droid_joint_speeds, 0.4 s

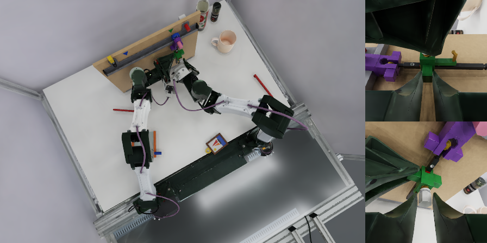R joints 33 107 56 48 33 -25, 478 -120 180, 100 -1 -2, 0 -90 44, 22. L joints -26 142 105 38 65 89, 517 -95 178, -1 -100 0, 0 0 -100, 14. Camera 166 55 958, 10 -6 -99, -49 -87 1

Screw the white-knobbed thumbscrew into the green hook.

[-0.04, -0.03, -0.03, -0.01, -0.05, 0.34, 1.00, 0.01, 0.02, 0.03, -0.01, 0.02, 0.00, 1.00]
